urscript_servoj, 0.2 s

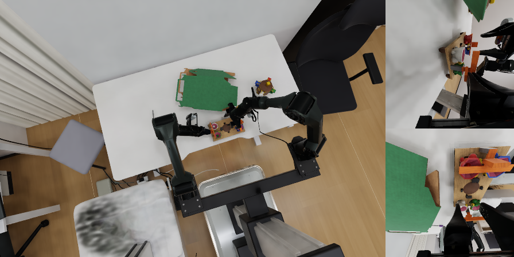R joints 37 123 -59 48 24 85, 261 -23 101, -2 34 -94, -100 0 2, 46. L joints -1 145 -54 -77 63 90, 233 102 82, -23 -87 -44, -11 -42 90, 0. Camera 42 257 1255, 20 -6 -98, -29 -96 0
servoj([0.6531, 2.1391, -1.0379, 0.8321, 0.4271, 1.4789]) # right
rq_move(138) # right
servoj([-0.0213, 2.5243, -0.9403, -1.3444, 1.0993, 1.5658]) # left
rq_move(255) # left

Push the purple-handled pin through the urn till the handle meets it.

servoj([0.6085, 2.0999, -0.9937, 0.8643, 0.4481, 1.4090]) # right
rq_move(139) # right
